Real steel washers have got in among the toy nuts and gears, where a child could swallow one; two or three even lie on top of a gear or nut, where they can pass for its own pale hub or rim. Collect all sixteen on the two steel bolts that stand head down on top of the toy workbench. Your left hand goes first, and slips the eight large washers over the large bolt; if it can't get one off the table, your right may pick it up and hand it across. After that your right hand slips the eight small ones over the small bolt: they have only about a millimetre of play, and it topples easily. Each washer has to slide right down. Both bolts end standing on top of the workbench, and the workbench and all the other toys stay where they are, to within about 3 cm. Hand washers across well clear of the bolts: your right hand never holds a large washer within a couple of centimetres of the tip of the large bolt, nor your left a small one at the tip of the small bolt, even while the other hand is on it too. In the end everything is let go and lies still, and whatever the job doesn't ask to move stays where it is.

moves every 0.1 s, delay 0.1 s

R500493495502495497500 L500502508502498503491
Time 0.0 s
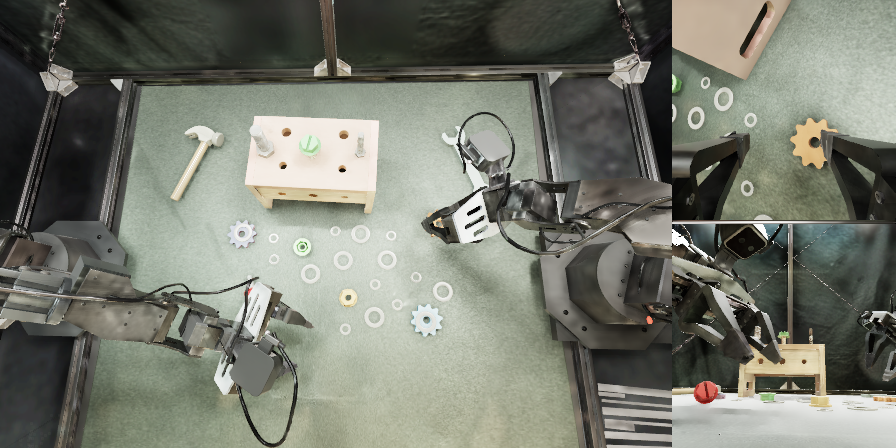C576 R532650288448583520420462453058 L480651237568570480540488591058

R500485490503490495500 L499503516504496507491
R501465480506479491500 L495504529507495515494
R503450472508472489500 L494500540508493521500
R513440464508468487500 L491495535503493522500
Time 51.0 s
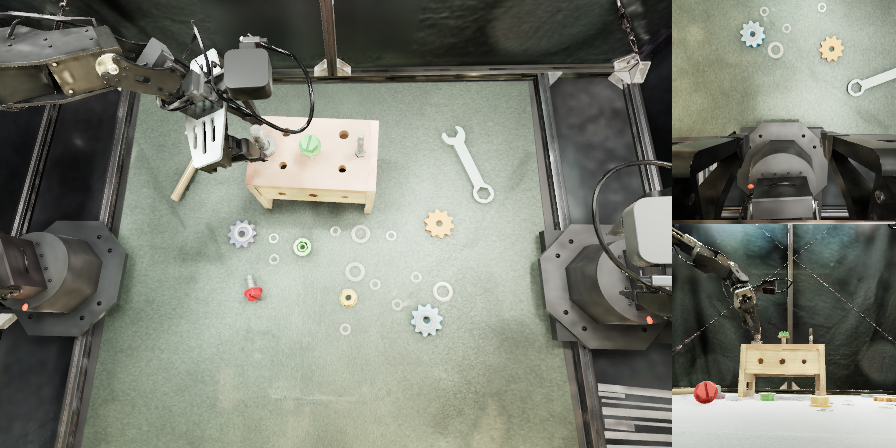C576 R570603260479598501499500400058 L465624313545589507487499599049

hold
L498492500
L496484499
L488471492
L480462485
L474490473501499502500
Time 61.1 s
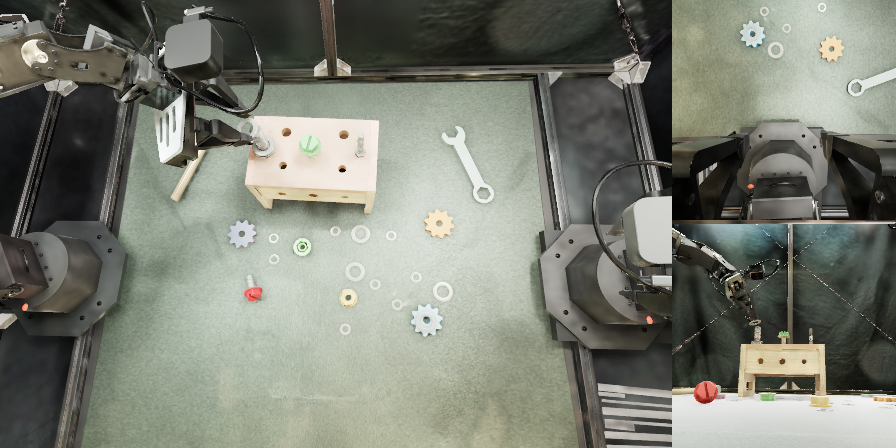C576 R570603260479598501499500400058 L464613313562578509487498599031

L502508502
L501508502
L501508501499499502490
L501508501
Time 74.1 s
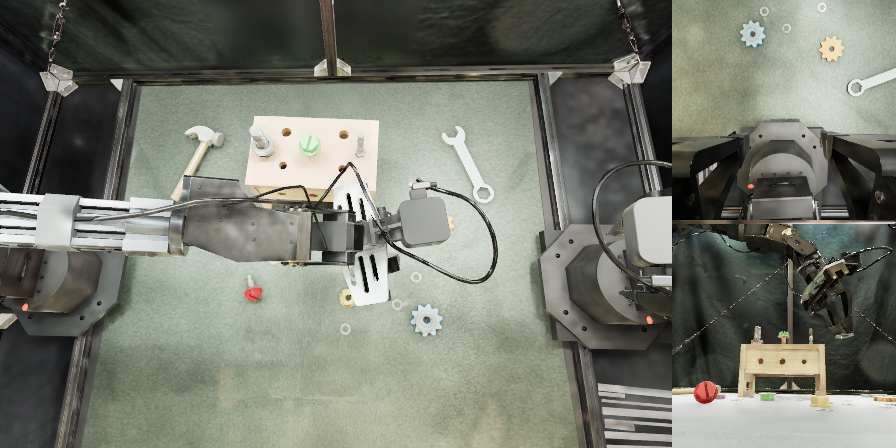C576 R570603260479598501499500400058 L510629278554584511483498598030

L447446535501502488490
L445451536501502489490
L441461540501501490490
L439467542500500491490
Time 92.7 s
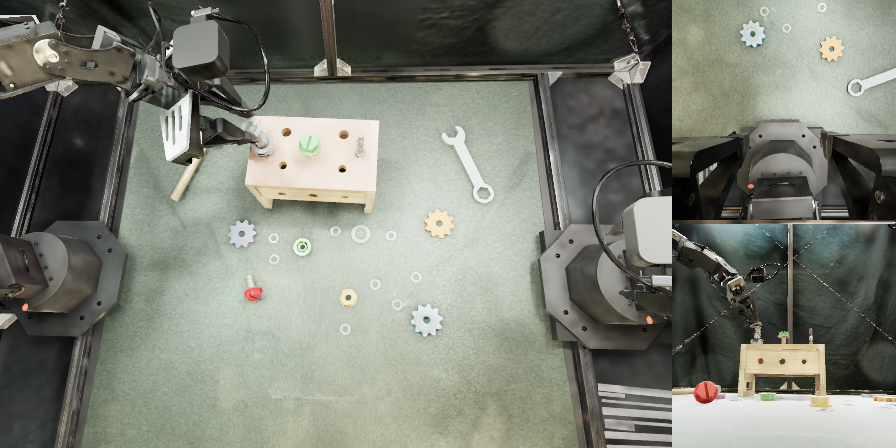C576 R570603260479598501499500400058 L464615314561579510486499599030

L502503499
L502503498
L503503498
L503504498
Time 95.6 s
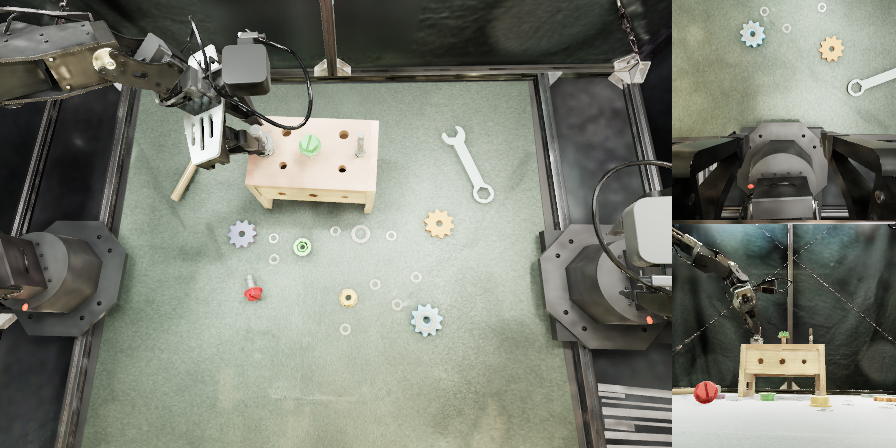C576 R570603260479598501499500400058 L465624314545589507487499599041

hold
hold
hold
hold
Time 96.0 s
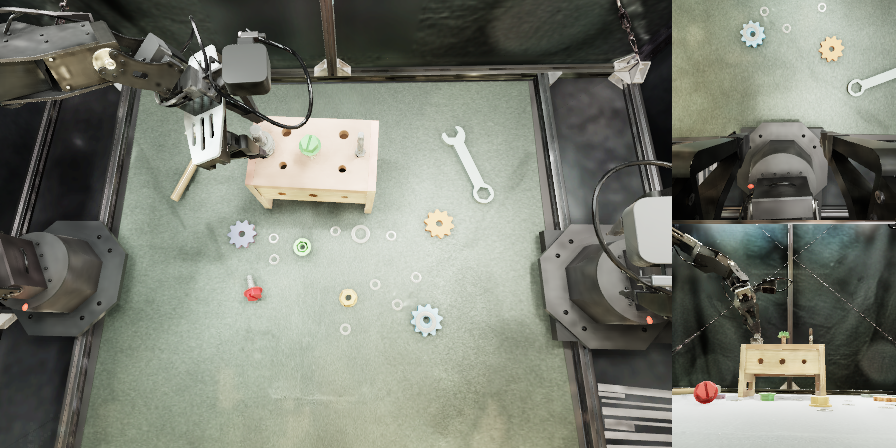C576 R570603260479598501499500400058 L465623314546589507487499599048

L497492500
L495483500
L504468493
L514456488
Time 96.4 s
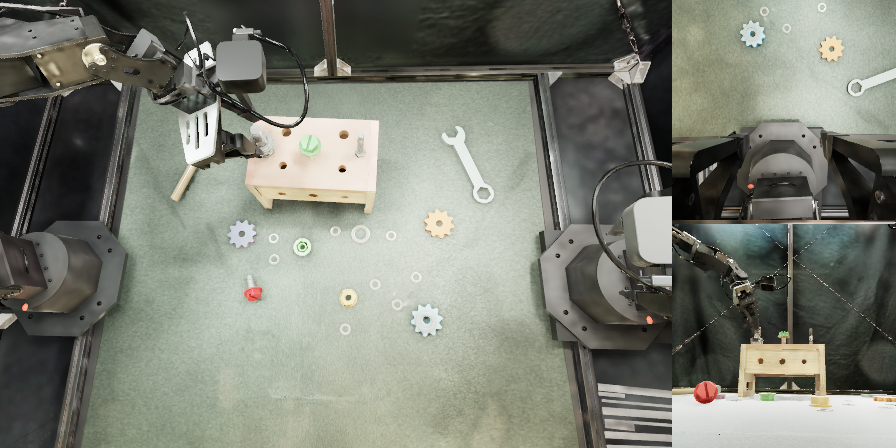C576 R570603260479598501499500400058 L465620314546589507487499599048

L536465476501502501500
L553479467501503501500
L559503459501506503500
L558519456500507504500
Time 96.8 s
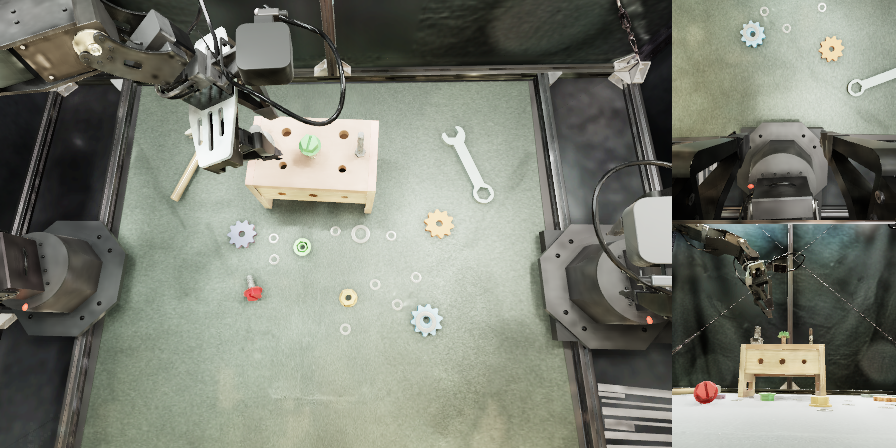C576 R570603260479598501499500400058 L477609305546589507488499599048

L550534455500508505500
L544542455501508505500
L541546454501508505500
L539548453501509505500
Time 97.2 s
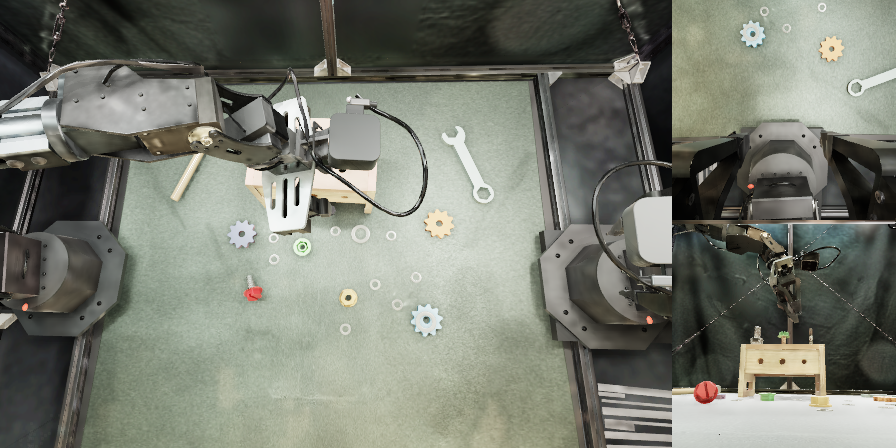C576 R570603260479598501499500400058 L494621289541591502498498600048

L539548452500509504500
L539547453500508504500
L537543457500505503500
L534539459501504502500
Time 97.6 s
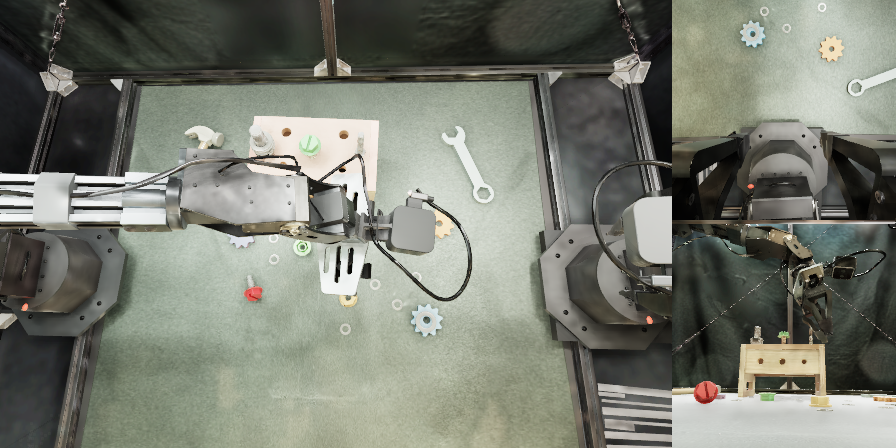C576 R570603260479598501499500400058 L508640270535594498509499600048

L527529469
L520521476
L515512487
L511508491
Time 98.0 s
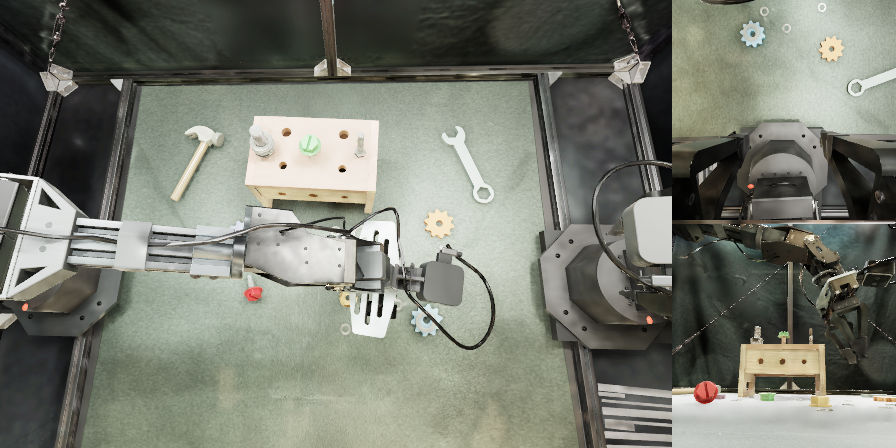C576 R570603260479598501499500400058 L515649261533594498511499599048

L507503496
L505499498
L503498499
L502497499
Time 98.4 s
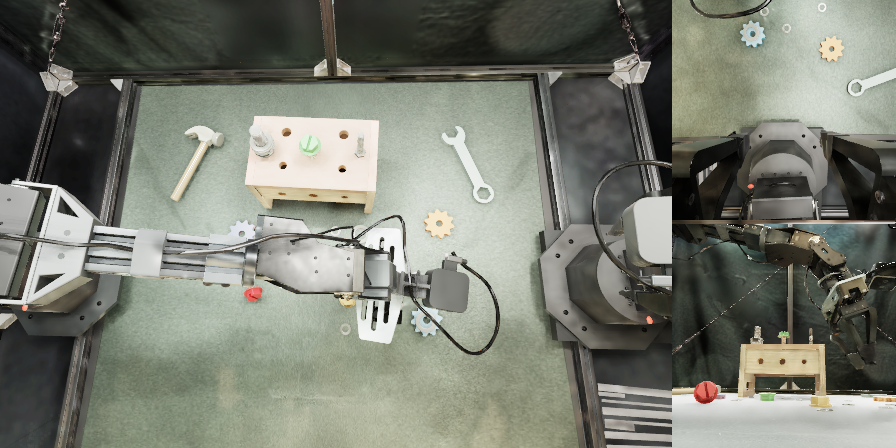C576 R570603260479598501499500400058 L516651260533594498511498599048

L502497499
L502497499
L502497498
L501498499
hold
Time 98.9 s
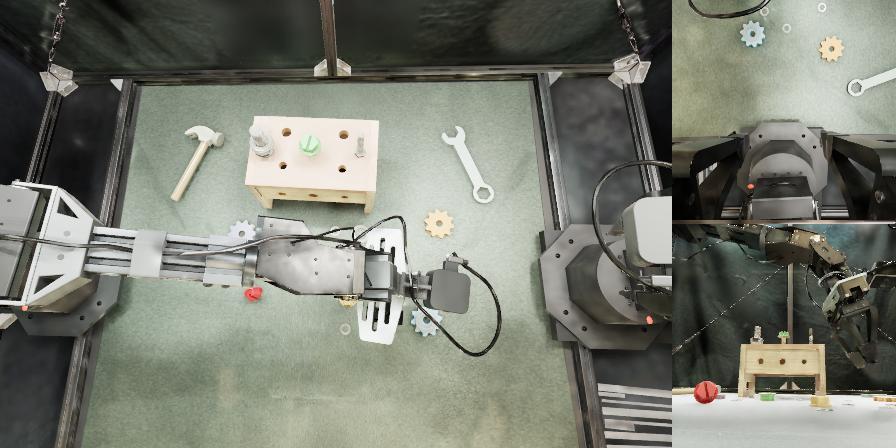C576 R570603260479598501499500400058 L517650259534594498511498599048

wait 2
L507502494
L513504489
L525511478
L533515468
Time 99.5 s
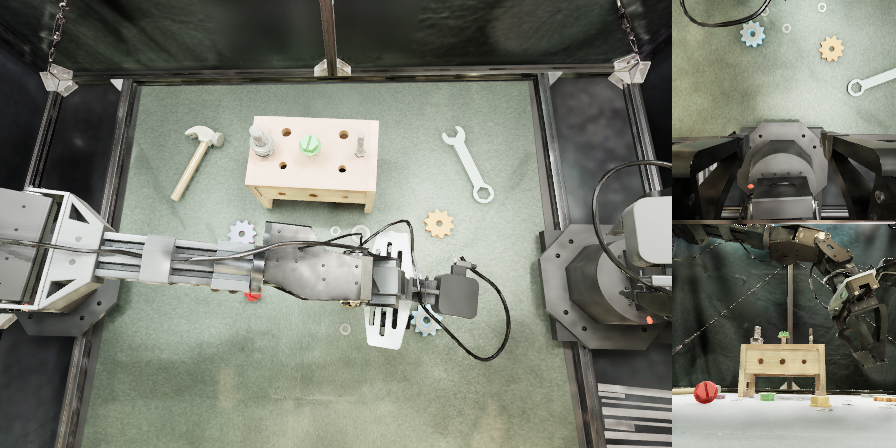C576 R570603260479598501499500400058 L522651256535594498510498599048

L530519470
L524519476
L514517488
L506516497
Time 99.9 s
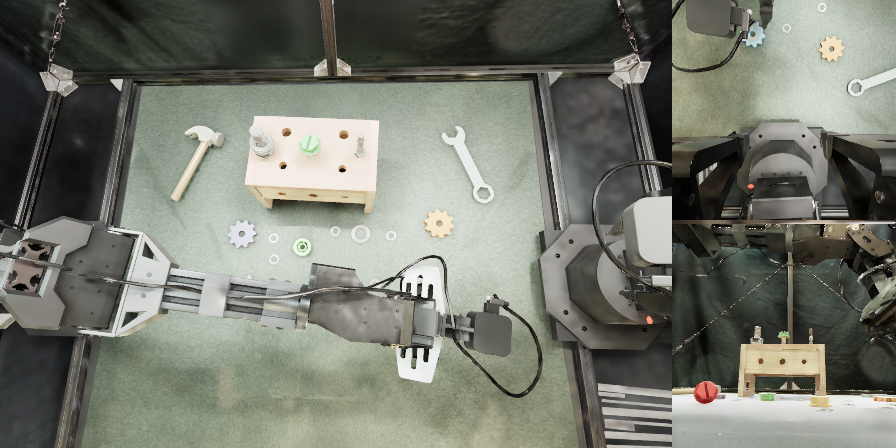C576 R570603260479598501499500400058 L531657246534594498512498599048

L502513502
L501510503
L500508503
L499508503
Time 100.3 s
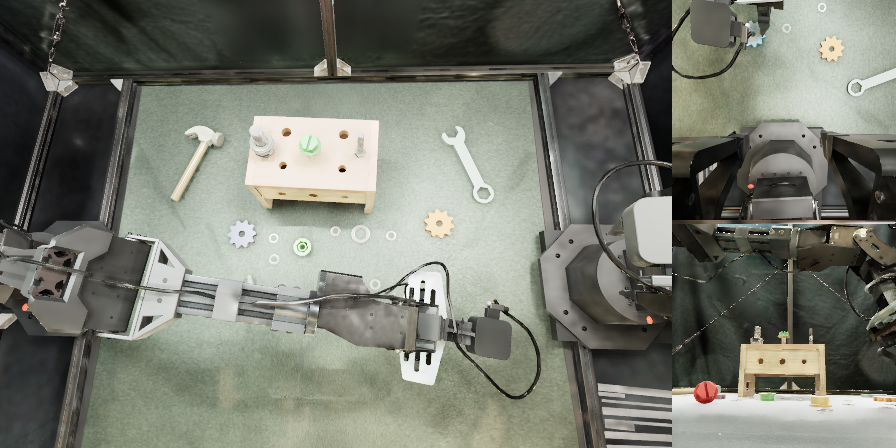C576 R570603260479598501499500400058 L532660246535594498512498599048

L499507503
L497509503
L496508503
L497505503
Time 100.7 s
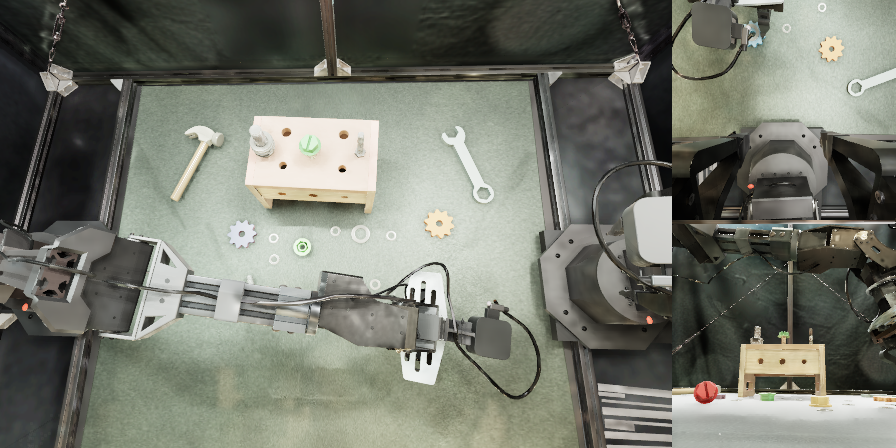C576 R570603260479598501499500400058 L532661246535593498512498599048

L496505503
L496505503
L496505504
L498503503
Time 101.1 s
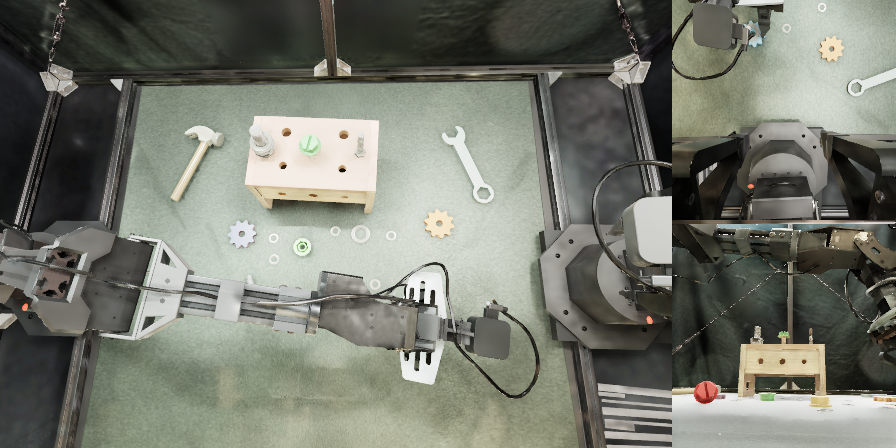C576 R570603260479598501499500400058 L532662246535594498512498599048

L498502502
L499501502
L500500502
hold
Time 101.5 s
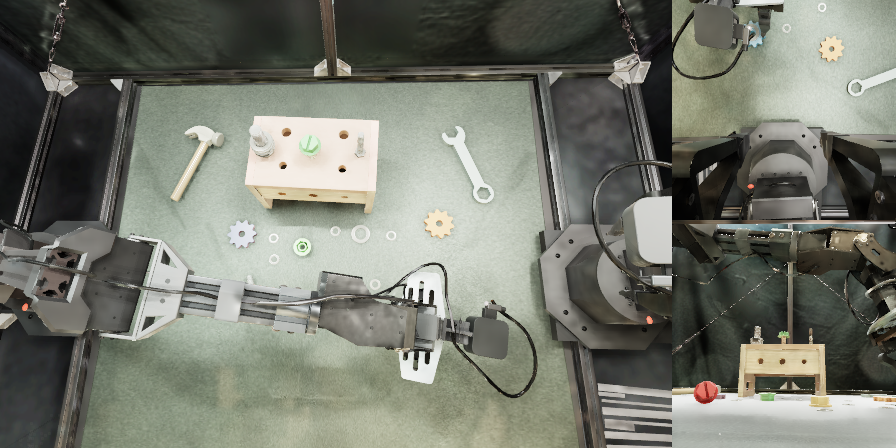C576 R570603260479598501499500400058 L531662246534594498512498599048

L500500502
L500500502
hold
L500500501500500500473
L500500501500500500473
L500501501500500500483
L500501504500500500491
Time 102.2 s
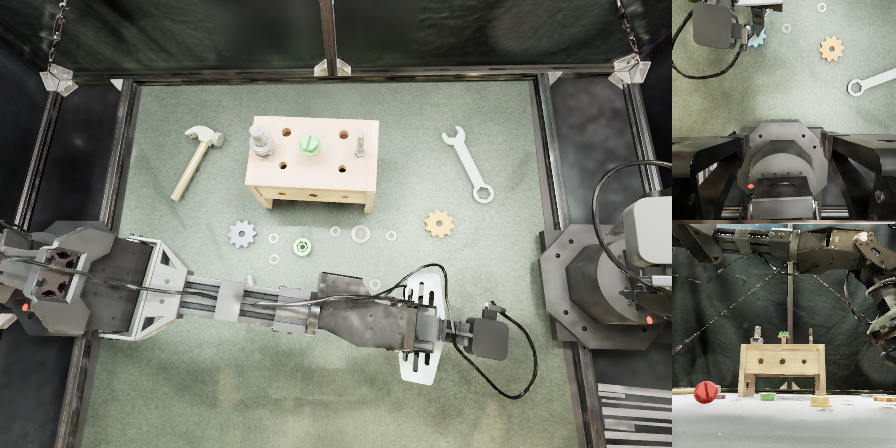C576 R570603260479598501499500400058 L531662246534594498512498599031

L500501503500500500491
L500501503500500500491
L500501503
L500501503
L500501503
L500501503
L500501503
L500500503
L500495503
L500490503
L496476506
L493462511
L482445522500498495490
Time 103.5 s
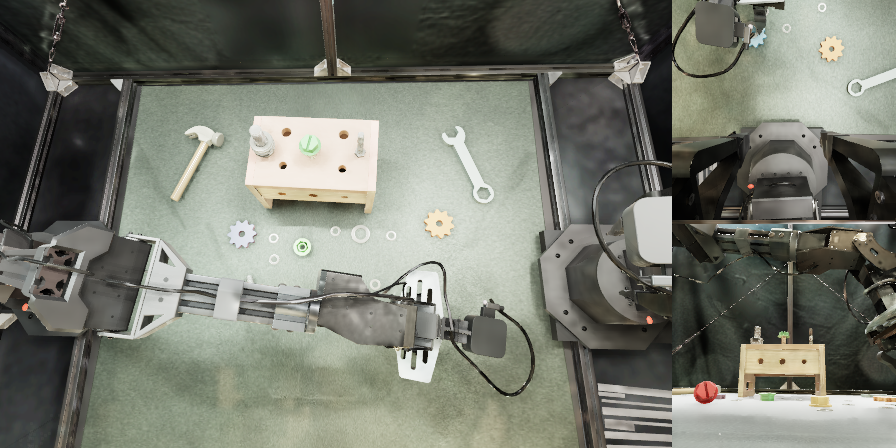C576 R570603260479598501499500400058 L529660249531595499511498599030

L472435528499497492490
L464433534499496490490
L460438538500495489490
L457443540500494489490
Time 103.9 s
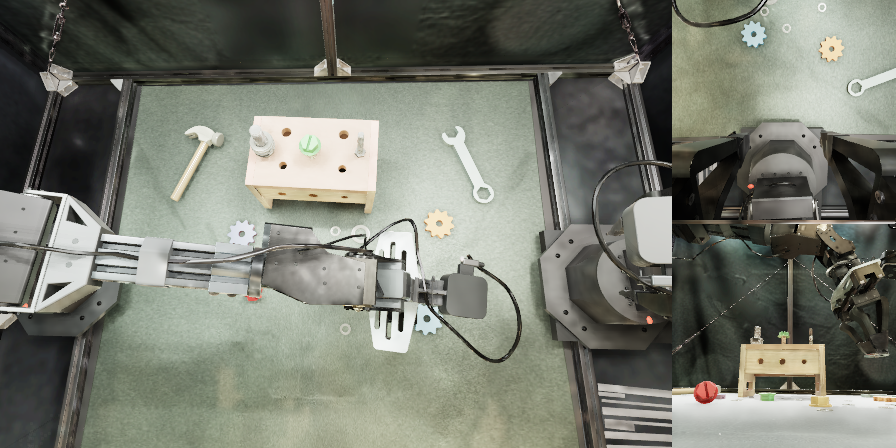C576 R570603260479598501499500400058 L517642262538592500505497600030

L456444539500494488490
L456447540500494489490
L456449540500494488490
L454452540500494489490
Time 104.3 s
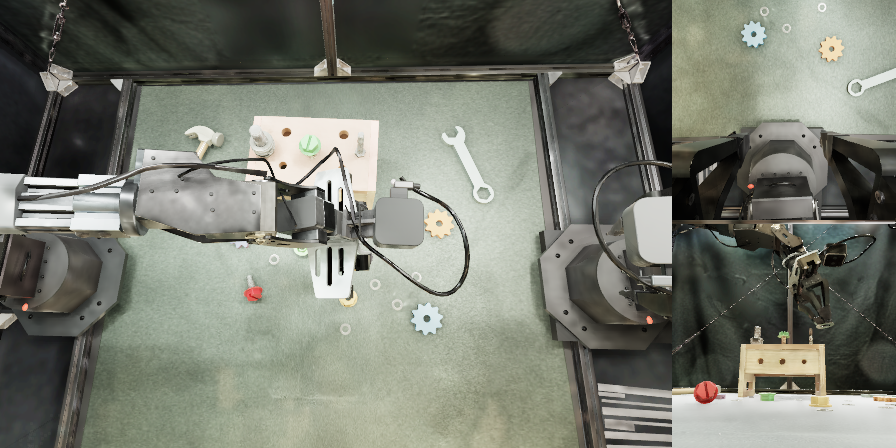C576 R570603260479598501499500400058 L503626276548588504498496600030

L453455540499494489490
L450463540499495491490
L448469541499495491490
L445476542499496494490
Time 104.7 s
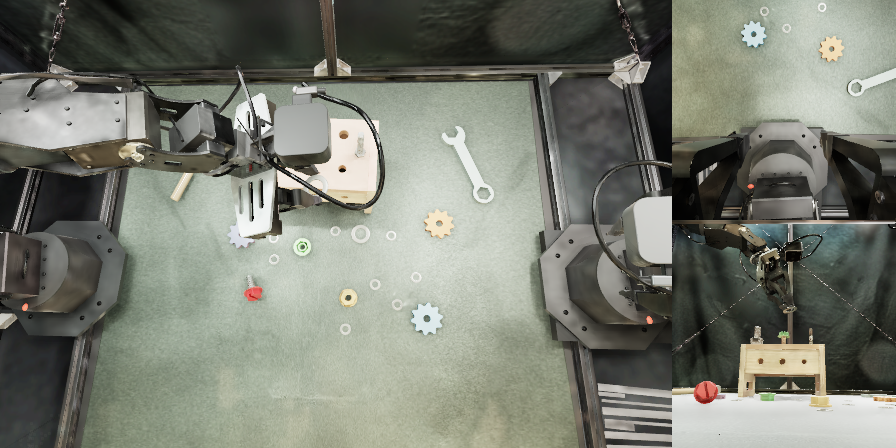C576 R570603260479598501499500400058 L485612292557581508490497599030

L444480542499497495490
L453495536498498498490
L463508531497499499490
L481519518
